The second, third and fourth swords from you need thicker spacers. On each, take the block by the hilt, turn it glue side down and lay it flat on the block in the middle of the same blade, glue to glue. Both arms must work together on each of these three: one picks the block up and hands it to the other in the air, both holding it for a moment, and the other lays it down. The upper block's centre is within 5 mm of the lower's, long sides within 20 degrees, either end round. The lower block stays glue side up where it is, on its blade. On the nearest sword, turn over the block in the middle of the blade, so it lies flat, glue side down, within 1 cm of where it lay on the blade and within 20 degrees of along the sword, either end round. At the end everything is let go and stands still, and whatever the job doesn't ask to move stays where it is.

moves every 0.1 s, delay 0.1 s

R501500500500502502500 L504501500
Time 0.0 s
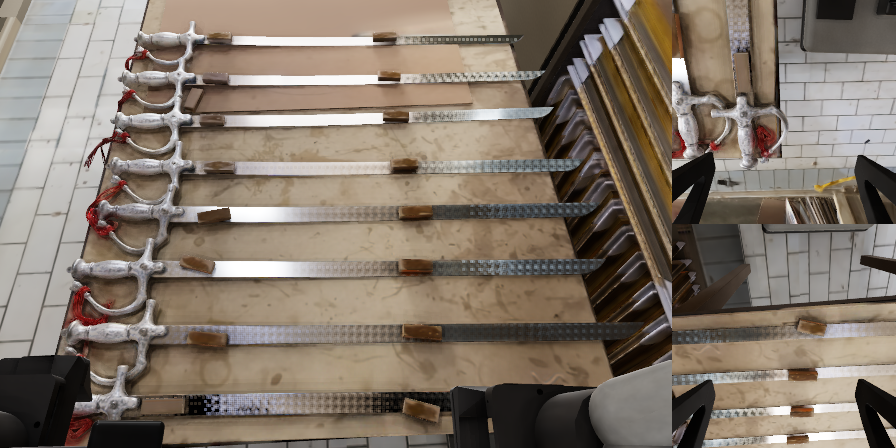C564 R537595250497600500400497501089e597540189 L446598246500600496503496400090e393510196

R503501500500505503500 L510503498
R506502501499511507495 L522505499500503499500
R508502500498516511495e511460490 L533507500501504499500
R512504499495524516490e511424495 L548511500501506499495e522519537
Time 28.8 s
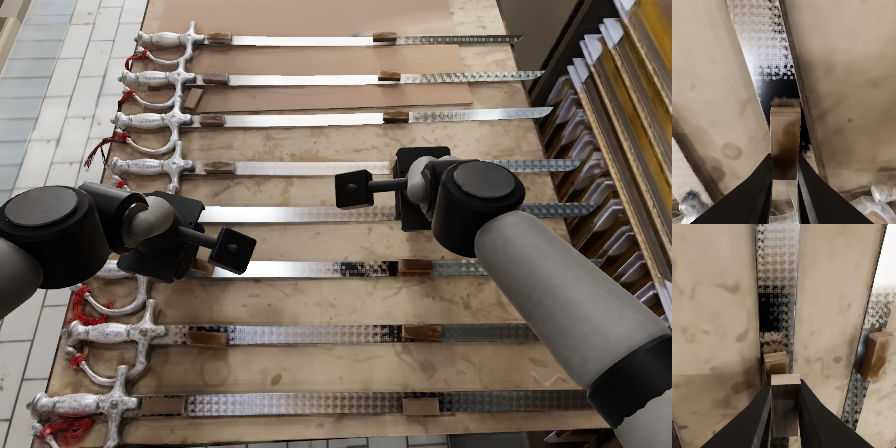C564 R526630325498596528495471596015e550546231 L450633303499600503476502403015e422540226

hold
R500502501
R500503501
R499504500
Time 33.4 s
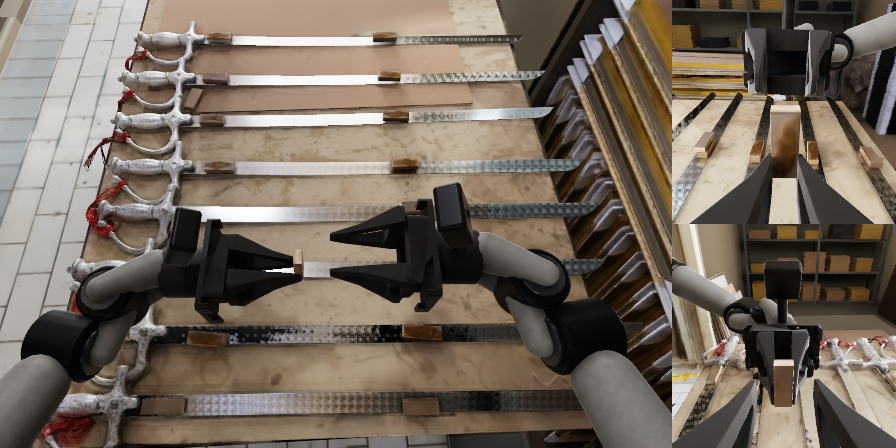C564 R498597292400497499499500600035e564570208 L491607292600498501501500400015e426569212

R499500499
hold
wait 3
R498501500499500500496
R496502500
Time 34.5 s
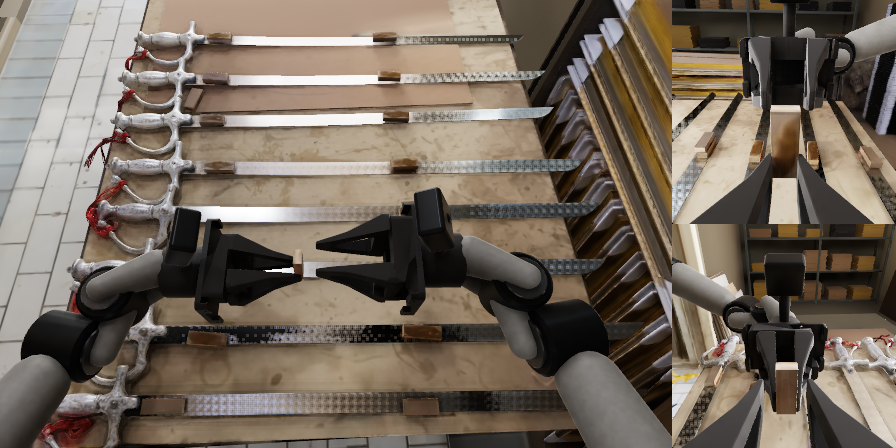C564 R494599292400497499499500600026e562570209 L491607292600498501501500400015e426569212

R488505501
R492503500
R497501500500500500495
R498501500500500500495
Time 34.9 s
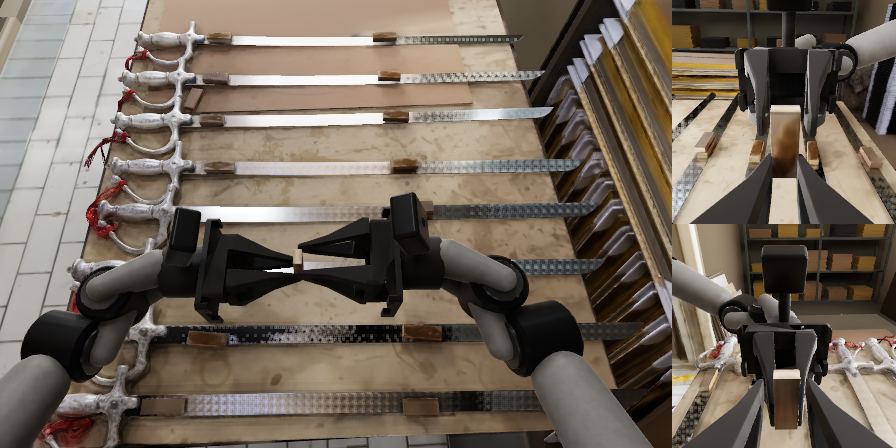C564 R490600292400497499499500600026e560571210 L491607292600498501501500400015e426569212

R499501500500500500490
R499501501500500500490
R500501500500500500490
R500501500500500500493
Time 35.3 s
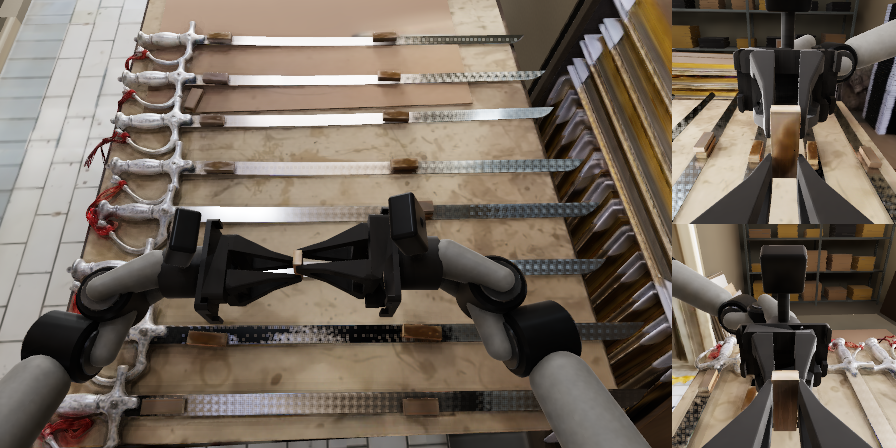C564 R489601292400497499499501600014e560571210 L491607292600498501501500400015e426569212

R500500500500500500495
R500500500500500500495
R500500500500500500505
hold
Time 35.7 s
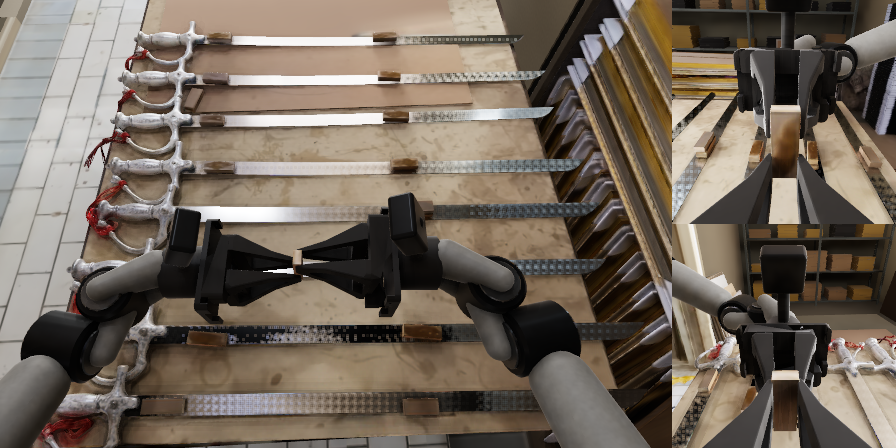C564 R489601292400497499499501600014e559571210 L491607292600498501501499400015e426569212

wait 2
L500500500500500500517
L500500500500500500517
R502500500 L495500500500500500512
R505499500 L490500500
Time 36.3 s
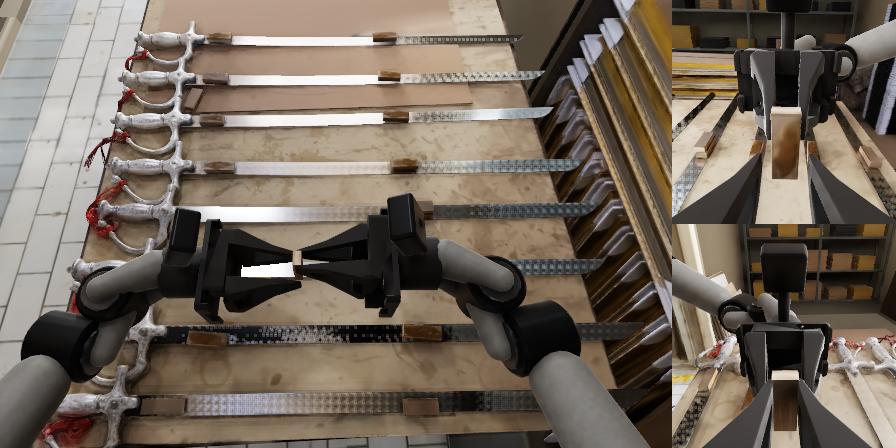C564 R489601292400497499499500600014e560571210 L491607292600498501501499400030e426569212

R511500501500500499500 L481501499500500504500
R516500501500500497500 L474504497500500507500
R522502502500501489500 L472507492500500517500
R525502503500501481500 L476508489500500524500
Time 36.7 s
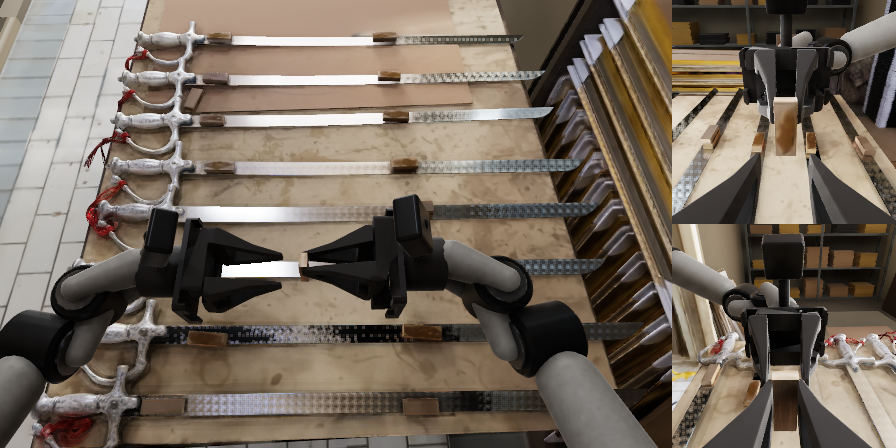C564 R494602292400503499499502600014e564568210 L484608290600506502502500400030e419564210

R526501504501500470500 L473507484502501535500
R527502503501500463500 L466510483502500543500
R534502505501501455500 L462510479502501549500
R538502506501502451500 L458508479503501552500
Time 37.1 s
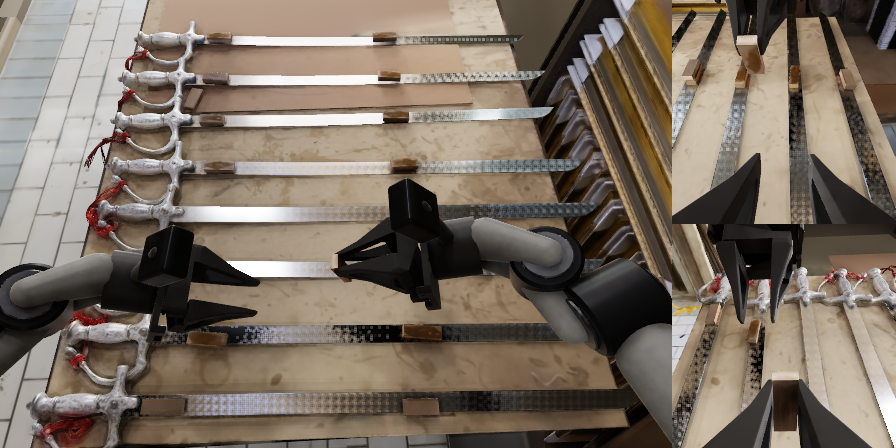C564 R503605292413550498500503600014e575555211 L476612282582557499499501400030e403547207

R539500507502501450500 L459505480503502552500
R538498508502501451500 L462502483504502549500
R532497508502501457500 L468501488503502542500
R525496507501500462500 L475501490502502536500
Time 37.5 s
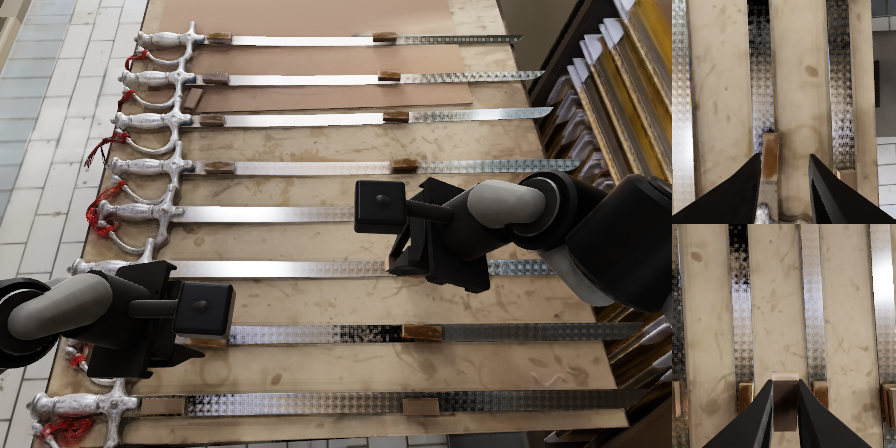C564 R518608294459591501503501600014e578538217 L463615273534594499496500400030e399530209

R513499507500500472500 L485504497502502525500
R511504508500501480500 L493506501502502517500
R508510507500501489500 L494511506501500510500
R503514505500500495500 L495513508500499505500
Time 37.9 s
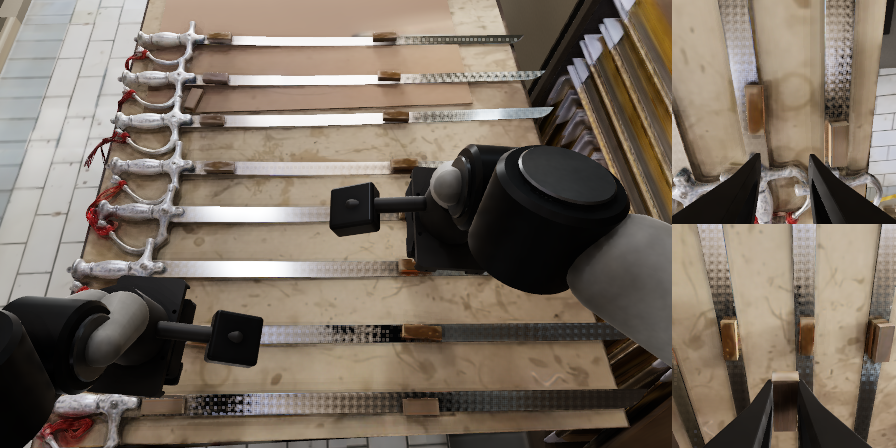C564 R525610298496600502503498600014e570531225 L458618271502600500493500400030e405527215

R500513504 L496512508
R500513502 L498511505
R498509501 L499507503
R499505501 L499503503
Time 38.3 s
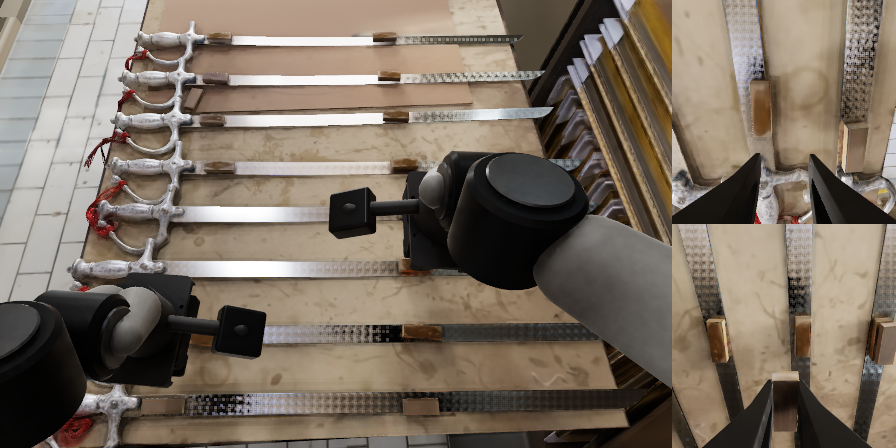C564 R525614299498600502503498600014e567533226 L457622273500600499494499400030e407529216

R500502501 L499500502
L498501501
L498501501
L498501501
L498500501
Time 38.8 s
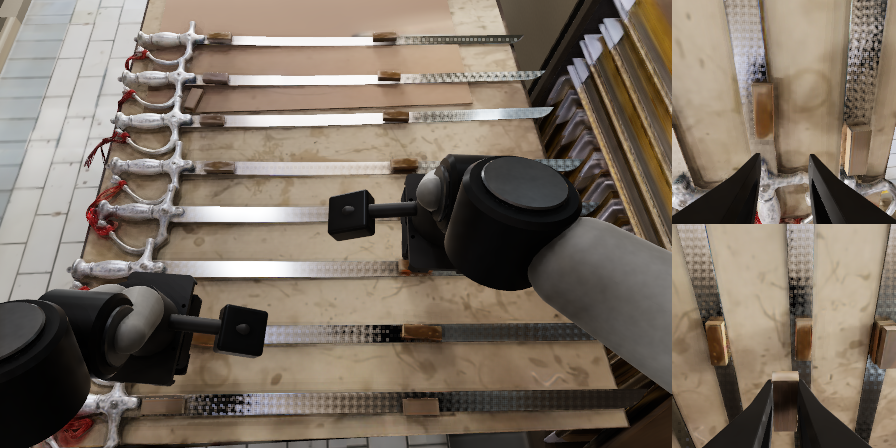C564 R525614299498600501503499600014e567533226 L457622274500600499494499400030e407529217

hold
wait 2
R500502501 L499502502
R500505502 L500504503
R499512505 L501510505
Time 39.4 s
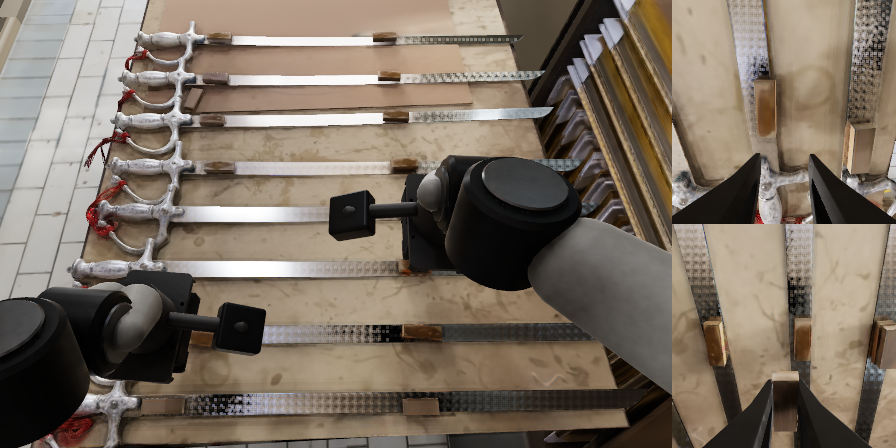C564 R525615299498600502503498600014e567534226 L456623275499600500494500400030e408530217

R498517507 L503515506
R497523507 L502519507
R495526507 L503520507
R495525506 L504517505
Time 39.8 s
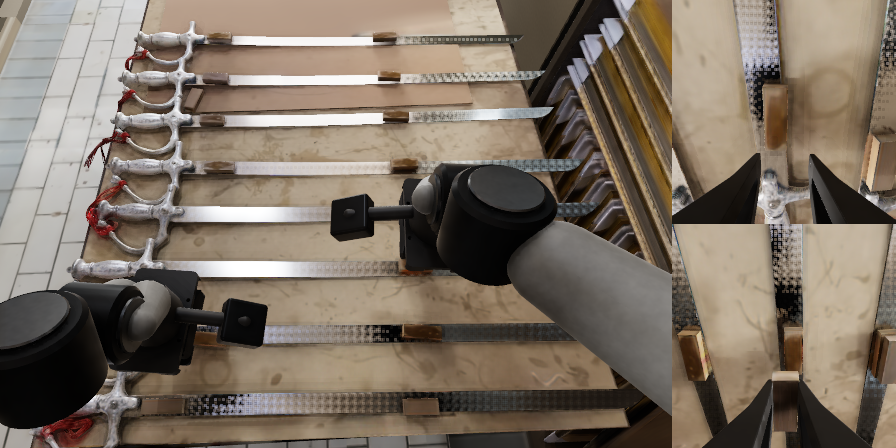C564 R525622302499600502503498600014e563538227 L456629277499600499494499400030e410534218

R495522504 L504514503
R496514502 L503507502501501499495
R498509501 L502503502501500500495
R498503501 L501500502501500500490
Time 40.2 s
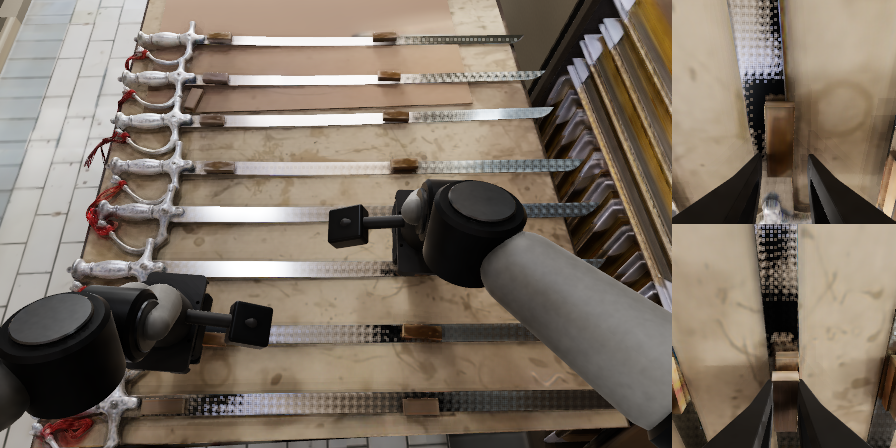C564 R524630303498600502503499600014e558542228 L456633278500600498494498400025e412537219

L501500502501500500490
L501499501501500500490
L500499502501500500492
L500500501501500500493
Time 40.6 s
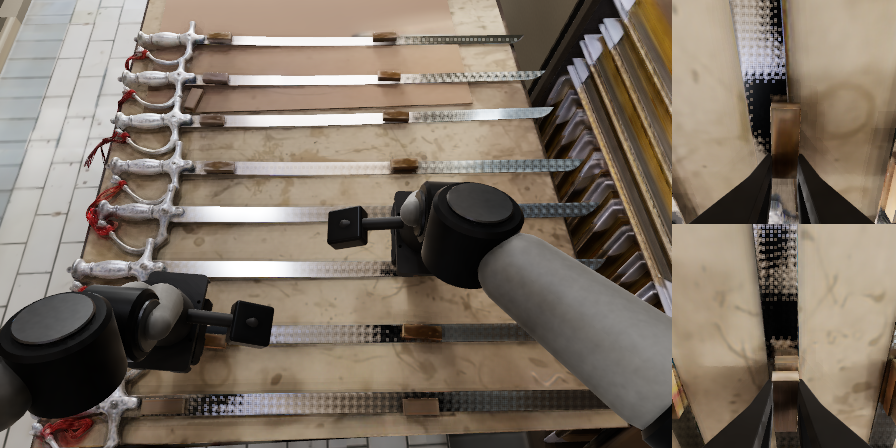C564 R524631304498600502503499600014e558543229 L456633278500600499493499400015e412537219

L500500500500500500495
L500500500500500500495
L500500500500500500505
R500501501 L500496500
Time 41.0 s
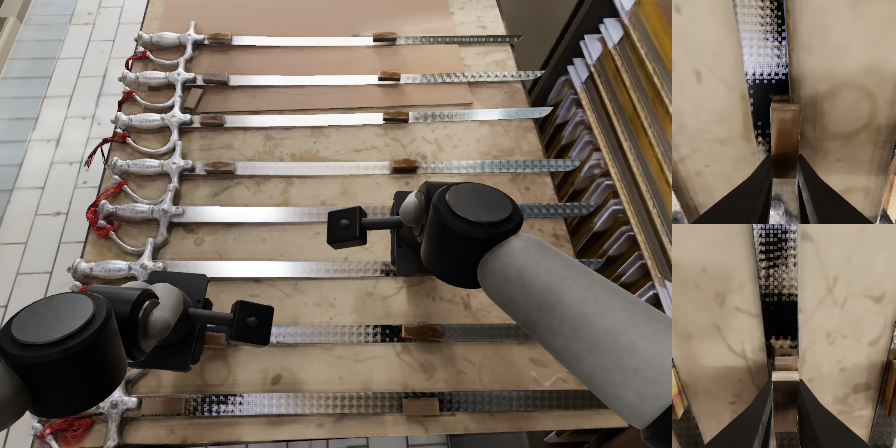C564 R524631304498600502503498600014e558543229 L457633278500600499493499400015e412537219

R500503502 L500493500
R500505501 L501486499
R500506500 L498480500500499499500
R500504499 L499481499500499496500
